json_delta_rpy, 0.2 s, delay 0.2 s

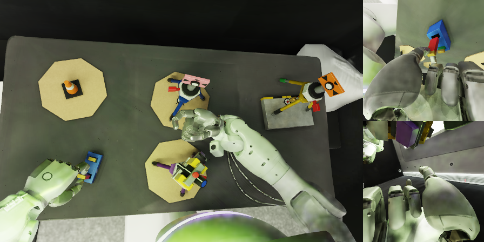R 383 26 223, -44 70 56, -63 -69 37, 41, tips -54 -65 201, -51 -114 199, -29 -73 101, -9 -77 96, 11 -85 87. L 295 310 102, -3 -29 -96, 96 -27 5, 10, tips -40 87 191, -41 105 191, -23 80 98, -2 81 92, 15 86 84. Camera 324 163 857, 14 -20 -97, -11 -98 19

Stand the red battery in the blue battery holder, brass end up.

{"right": {"position": {"x": -0.1, "y": 0.1, "z": 0.3}, "grip": 0.47}, "left": {"position": {"x": -1.2, "y": -1.3, "z": -3.9}, "rotation": {"roll": 0.5, "pitch": -0.1, "yaw": -0.4}, "grip": 0.00}}
